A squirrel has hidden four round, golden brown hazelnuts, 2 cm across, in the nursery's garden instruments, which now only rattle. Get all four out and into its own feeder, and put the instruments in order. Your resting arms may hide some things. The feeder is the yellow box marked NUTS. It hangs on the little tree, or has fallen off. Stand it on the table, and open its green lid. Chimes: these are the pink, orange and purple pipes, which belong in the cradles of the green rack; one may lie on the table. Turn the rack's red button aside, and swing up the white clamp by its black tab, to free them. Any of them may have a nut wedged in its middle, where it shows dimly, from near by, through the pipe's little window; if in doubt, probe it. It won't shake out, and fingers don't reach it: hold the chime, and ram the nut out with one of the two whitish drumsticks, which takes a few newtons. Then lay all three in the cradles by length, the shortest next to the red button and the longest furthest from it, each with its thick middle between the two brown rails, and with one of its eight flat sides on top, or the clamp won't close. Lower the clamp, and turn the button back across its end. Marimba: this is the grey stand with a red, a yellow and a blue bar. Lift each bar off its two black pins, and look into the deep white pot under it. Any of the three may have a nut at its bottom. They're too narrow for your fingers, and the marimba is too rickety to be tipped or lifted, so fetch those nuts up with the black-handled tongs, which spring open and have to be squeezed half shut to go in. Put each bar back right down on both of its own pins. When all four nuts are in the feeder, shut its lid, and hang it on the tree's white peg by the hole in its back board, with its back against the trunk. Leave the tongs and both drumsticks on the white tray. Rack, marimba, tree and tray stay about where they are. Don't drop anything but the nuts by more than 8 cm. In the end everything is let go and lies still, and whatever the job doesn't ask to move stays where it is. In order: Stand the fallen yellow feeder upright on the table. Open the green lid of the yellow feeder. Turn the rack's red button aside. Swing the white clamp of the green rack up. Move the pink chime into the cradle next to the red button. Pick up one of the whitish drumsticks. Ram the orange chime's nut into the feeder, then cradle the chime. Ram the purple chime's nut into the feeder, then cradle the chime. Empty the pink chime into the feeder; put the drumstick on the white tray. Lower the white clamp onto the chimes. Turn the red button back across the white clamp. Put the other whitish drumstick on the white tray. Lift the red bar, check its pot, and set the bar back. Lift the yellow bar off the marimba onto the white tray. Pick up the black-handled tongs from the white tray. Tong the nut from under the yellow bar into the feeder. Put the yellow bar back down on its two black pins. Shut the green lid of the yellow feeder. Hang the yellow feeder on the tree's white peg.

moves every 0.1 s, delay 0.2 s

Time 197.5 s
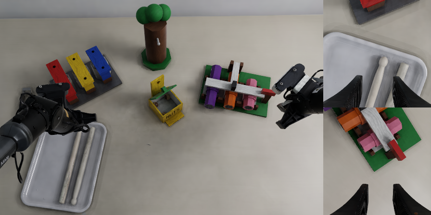C566 R580677332486590540577484562026 L434692330492596527598502520040

R502488492506517506500 L486484538505486501500
R502488492506517506500 L486483538505486502500
R502488492506516506500 L486483537505486502500
R502488492505516505500 L485483537505485501510
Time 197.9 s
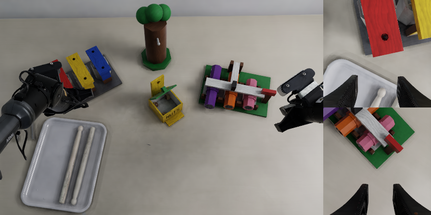C566 R580674329488588546586486549026 L430689342487594531594502534044

R502488491505516505500 L485483537505485501510
R502488492505516505500 L485483536505485501506
R502492496505511503500 L490488523503490501500
R502490494505513504500 L493492510501495501500
